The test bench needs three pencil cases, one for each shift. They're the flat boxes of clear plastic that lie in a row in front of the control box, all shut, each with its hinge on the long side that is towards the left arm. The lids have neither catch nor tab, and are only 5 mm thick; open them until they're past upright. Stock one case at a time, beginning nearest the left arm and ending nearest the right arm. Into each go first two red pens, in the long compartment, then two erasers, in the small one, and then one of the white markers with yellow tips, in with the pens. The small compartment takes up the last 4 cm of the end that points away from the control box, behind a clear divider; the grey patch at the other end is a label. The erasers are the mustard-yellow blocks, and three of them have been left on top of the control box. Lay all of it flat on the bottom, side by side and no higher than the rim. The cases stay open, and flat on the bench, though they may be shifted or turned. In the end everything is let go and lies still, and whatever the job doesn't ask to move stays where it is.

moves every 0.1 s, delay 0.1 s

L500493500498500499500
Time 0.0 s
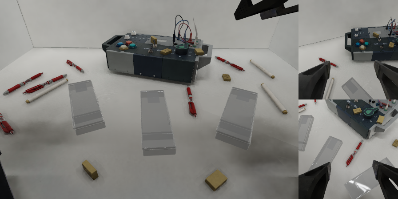C536 R539512333457568559585509551069 L448500350522538590594516471068

L501487501496499499500
L501493503492498497500
L502504504487497496500
L504521504483496494500
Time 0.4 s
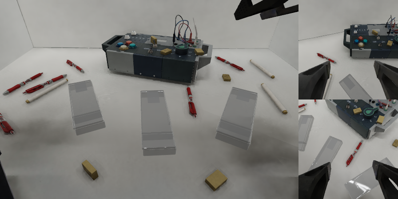C536 R539512333457568559585509551069 L448501349521547586595509472068

L504530504482495493500
L503522504488496496500
L503523505488496496500
L503530504486495496500
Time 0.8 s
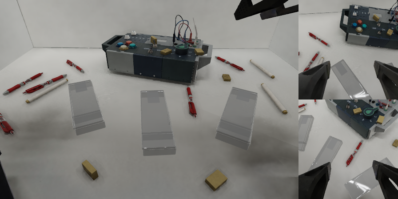C536 R539512333457568559585509551069 L449512349520561576597497477068

L503523504489496497500
L503524504489495497500
L504529504486495496500
L504523504489497497500
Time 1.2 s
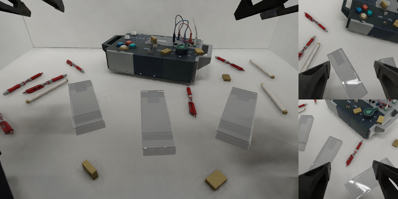C536 R539512333457568559585509551069 L450524349518573566598488485068

L503524504488495497500
L503528506487493497500
L502520506490495498500
L503522506489495498500
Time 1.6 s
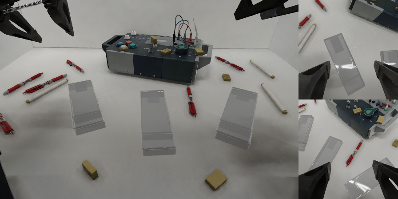C536 R539512333457568559585509551069 L451534349517582554598484493068

L503527507487492498500
L502521506490494498500
L503523506490494499500
L503528507488493499500
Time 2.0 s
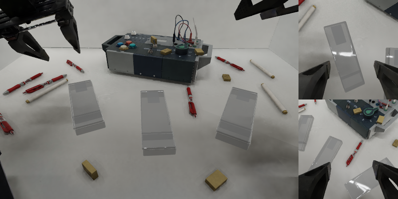C536 R539512333457568559585509551069 L452545349515590541598481506068

L503521507491495499500
L503522507490494499500
L503528508487492499500
L503521507490494499500
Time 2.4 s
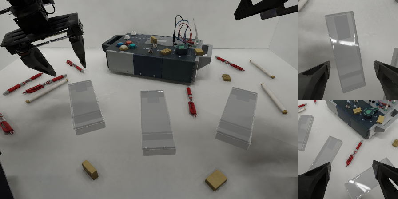C536 R539512333457568559585509551069 L453556349513596526597482518068

L503522506490493500500
L502523506490492500500
L501522506490493501500
L501518505494496501500
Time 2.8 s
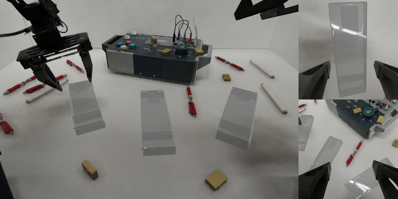C536 R539512333457568559585509551069 L454565349511598514595485528068

L500515506497498500500
L501512506498499500500
L501508506
L500506506500499500500
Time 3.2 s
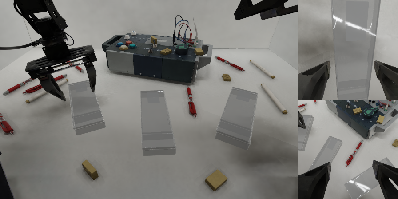C536 R539512333457568559585509551069 L454572349510599507594489532068

L500504506
L500503506501499500500
L500503506501499500500
L500503506500499500500
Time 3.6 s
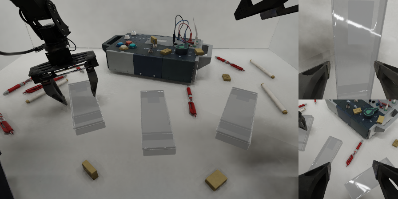C536 R539512333457568559585509551069 L454576349509599505594490533068

L500500506
L500497506
L500497505
L500496504
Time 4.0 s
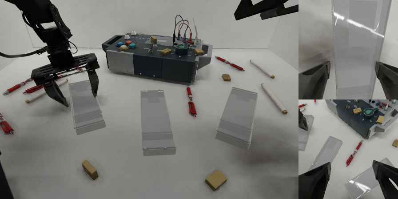C536 R539512333457568559585509551069 L454577349509599504593490534068

L500496504
L500496504
L499497504
L499497504
L500497503
L500497502
L501497502
L501497502
L500498501
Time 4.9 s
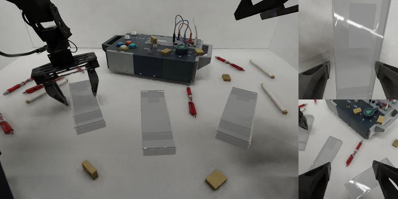C536 R539512333457568559585509551069 L454576350509599505593490534068

hold
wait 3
L502500499
L504500499
L507500498
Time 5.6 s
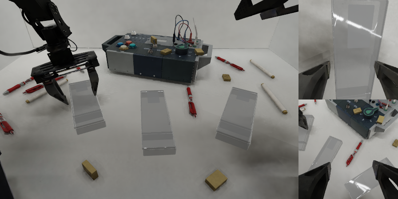C536 R539512333457568559585509551069 L454576350509599505593489534068

L509500497
L510500497
L509500497
L509500497
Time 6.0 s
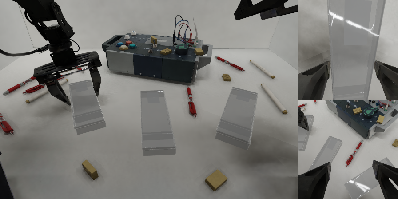C536 R539512333457568559585509551069 L456576350509599505593489535068

L507500498
L505500499
L503500499
L503500500
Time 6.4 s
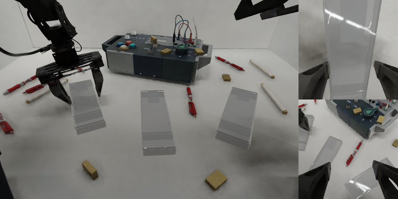C536 R539512333457568559585509551069 L457576349509599505593489535068

L503501499
L502500499
hold
hold
hold
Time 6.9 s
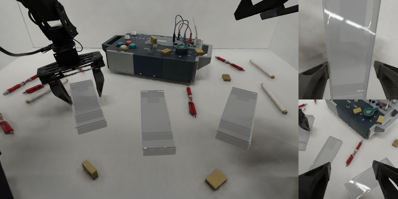C536 R539512333457568559585509551069 L458576349509599505593489534068

L501503500
L501505500499499500500
L501506500499499501500
L501506500498499502500
L501505500497500504500
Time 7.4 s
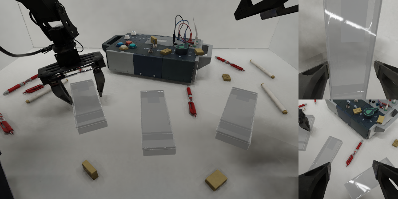C536 R539512333457568559585509551069 L458576350509599506593490536068

L501506500497500506500
L501506499496501506500
L501506499496501506500
L500505499497501504500
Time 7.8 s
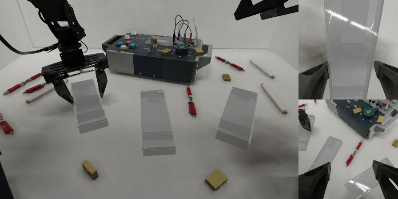C536 R539512333457568559585509551069 L458577350502600503593497536068

L500504499498501503500
L499504499
L499504499
L499504499
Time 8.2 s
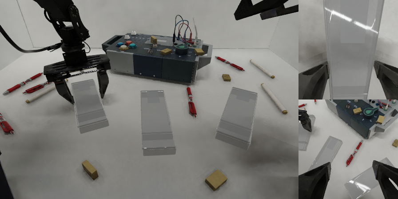C536 R539512333457568559585509551069 L459577350500600502594499535068

L500504499
L499503499
L500503499
L499503498
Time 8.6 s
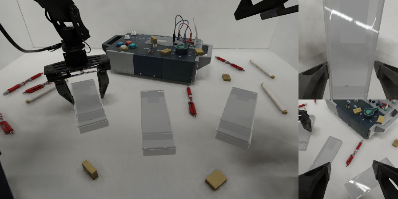C536 R539512333457568559585509551069 L458577350500600502594499535068

L499503498
L499503498
L499503498
L499503498
L499503498499500500490
L499503498499500500490
L500503498499500500493
L500503498499500500493
L500503498499500500493
L499498499501500496490
L499494498503500492490
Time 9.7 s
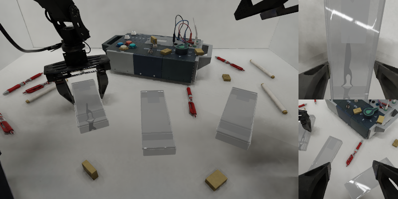C536 R539512333457568559585509551069 L459577350501600502594498534066

L497492498506498485490
L495491497507497481490
L493490499509495478504
L493490498509494478500
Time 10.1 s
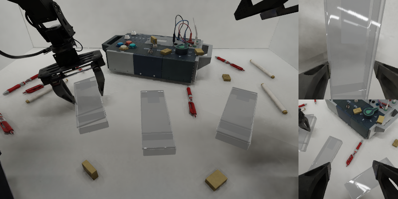C536 R539512333457568559585509551069 L460574350522597509593476529066

L493491498508494477490
L494491498508494477490
L493491498508493477490
L494492496507494477504
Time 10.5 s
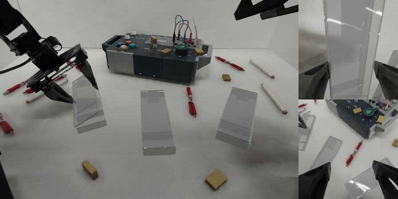C536 R539512333457568559585509551069 L459571350544588519584453525066

L494493495506495477500
L495494495506496476490
L495495495506497478490
L495495494506497480490
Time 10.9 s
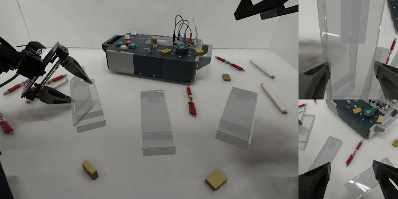C536 R539512333457568559585509551069 L457568350564572528568430522066

L497496494504498485504
L498496494503498488500
L499497495502499493490
L500497497501499496490
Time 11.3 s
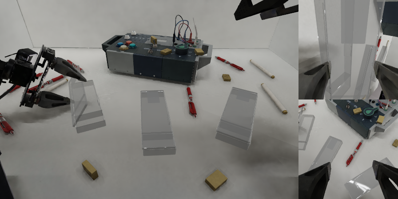C536 R539512333457568559585509551069 L456567350574559533556419518066

L500498497
L501498497
L501498497
L501498497
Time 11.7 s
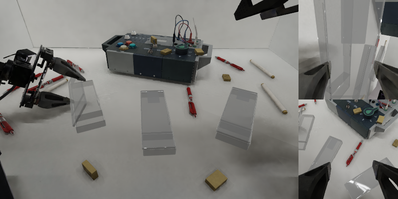C536 R539512333457568559585509551069 L456566350575558533555418518066

L500499497
L500499498
L500500498
hold
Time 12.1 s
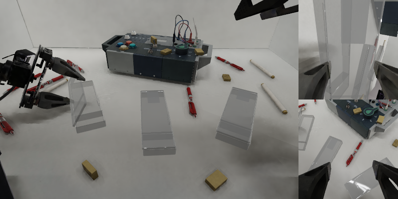C536 R539512333457568559585509551069 L456566349575557534554418518066

hold
hold
L500500500500500500514
hold
hold
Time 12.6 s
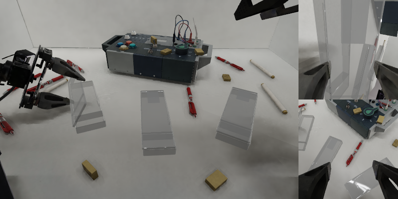C536 R539512333457568559585509551069 L456566349575557534554418518067

hold
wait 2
L495497498
L490494496
L491489497497500507500
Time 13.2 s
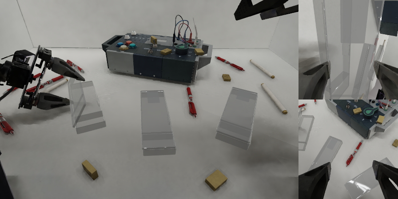C536 R539512333457568559585509551069 L455566348575557533554418518067

L495484500494500516500
L503486502493501521500
L509489504493503523500
L513503506493503524500
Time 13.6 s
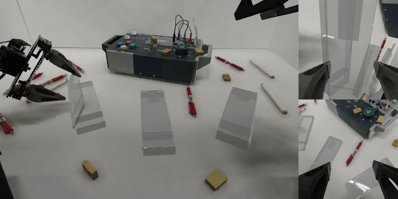C536 R539512333457569559585509551069 L453563348564571528566430528067

L514513510494503524500
L509516512495503524500
L503514511495503524500
L499510510495503524488
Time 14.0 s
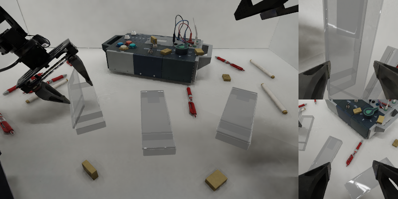C536 R539512333457569559585509551069 L457568347543589516582454535067

L498508509495504524488
L500503510499505516478
L502498512502505508485
L501495511503503502484
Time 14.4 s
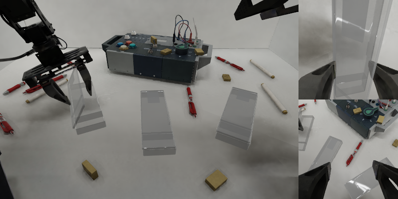C536 R539512333457569559585509551069 L456572346522597507590477536046

L500494510503501501491
L499489509504500500485
L499484510504499500488
L496482508504499500486
